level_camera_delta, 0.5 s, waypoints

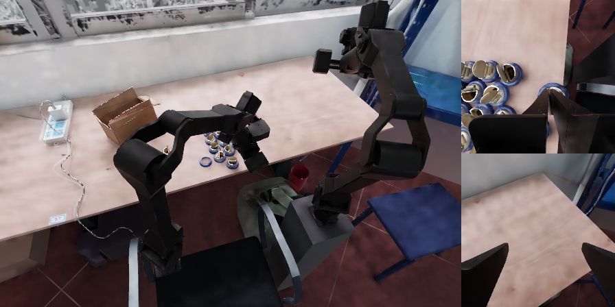R 334 388 653, 11 66 74, 99 2 -17, 86. L 67 593 497, 34 89 31, 43 15 -89, 2. Camera 658, 0 77 64, 100 0 0

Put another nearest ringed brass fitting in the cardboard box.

R500501500500500500499 L419447550500446497498
